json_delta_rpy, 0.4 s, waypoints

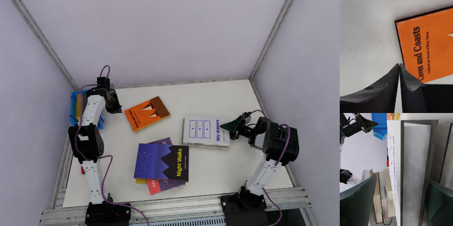R 359 -285 71, 61 77 -16, -2 -20 -98, 62. L 512 271 89, 41 -11 -91, 20 -96 21, 0. Camera -101 14 976, 54 -2 -84, -7 -100 -2

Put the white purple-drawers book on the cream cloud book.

{"right": {"position": {"x": 0.6, "y": 3.6, "z": -0.9}, "rotation": {"roll": -19.8, "pitch": 4.0, "yaw": -2.1}}, "left": {"position": {"x": -0.1, "y": 0.0, "z": 0.3}}}
